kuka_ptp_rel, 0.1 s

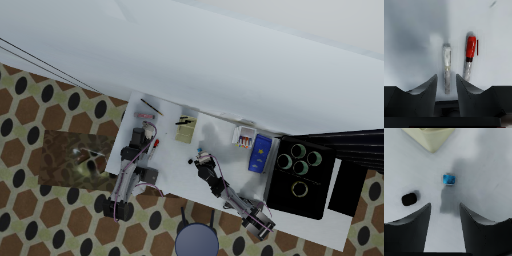R joints 65 85 35 7 18 15, 185 -9 54, 57 51 -65, 67 -74 0, 46. L joints 4 56 36 -51 3 9, 171 319 77, 33 -3 -94, -10 -99 -1, 30. Camera 251 63 1471, 6 2 -100, 28 -96 -1

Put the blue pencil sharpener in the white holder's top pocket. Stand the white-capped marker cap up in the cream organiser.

R: PTP_REL {A1 0.38, A2 0.22, A3 -0.42, A4 0.35, A5 0.75, A6 0.71}
R: GRIP(46.4)
L: GRIP(30.3)
